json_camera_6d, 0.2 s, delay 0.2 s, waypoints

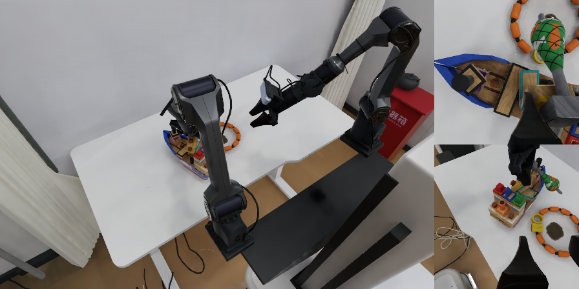R 127 -92 947, -74 43 51, 1 -76 64, 49. L -89 -39 1035, 12 36 92, 96 19 -20, 42. Camera 932, 0 -64 -77
{"right": {"position": [0.127, -0.092, 0.947], "rotation": [-0.668, -0.482, -0.567, 0.005, -0.765, 0.644], "gripper": 0.049}, "left": {"position": [-0.089, -0.039, 1.035], "rotation": [0.247, -0.913, 0.325, 0.962, 0.190, -0.198], "gripper": 0.042}}

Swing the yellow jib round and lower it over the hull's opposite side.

{"right": {"position": [0.127, -0.093, 0.947], "rotation": [-0.670, -0.482, -0.564, 0.008, -0.765, 0.644], "gripper": 0.050}, "left": {"position": [-0.089, -0.047, 1.039], "rotation": [0.279, -0.868, 0.410, 0.956, 0.213, -0.200], "gripper": 0.042}}
